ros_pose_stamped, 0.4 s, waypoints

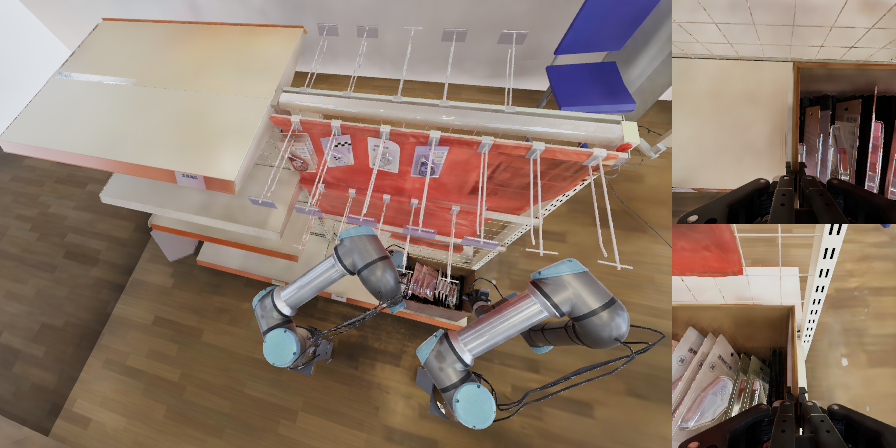R 446 -417 252, 54 0 -84, 0 -100 -1, 6. L 458 -24 254, 4 0 -100, 3 -100 0, 6. Camera 71 1 1763, 36 21 -91, 25 -96 -12
right_pose: {position: {x: 0.4460, y: -0.4169, z: 0.2520}, orientation: {x: -0.959, y: 0.002, z: -0.283, w: 0.002}}
right_gripper: {position: 0.0057}
left_pose: {position: {x: 0.4584, y: -0.0244, z: 0.2540}, orientation: {x: 1.000, y: 0.013, z: 0.019, w: 0.001}}
left_gripper: {position: 0.0055}

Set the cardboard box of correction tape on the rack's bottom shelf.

right_pose: {position: {x: 0.4483, y: -0.4182, z: 0.2516}, orientation: {x: -0.958, y: 0.004, z: -0.287, w: -0.001}}
right_gripper: {position: 0.0002}
left_pose: {position: {x: 0.4596, y: -0.0248, z: 0.2525}, orientation: {x: 1.000, y: 0.013, z: 0.018, w: 0.001}}
left_gripper: {position: 0.0000}
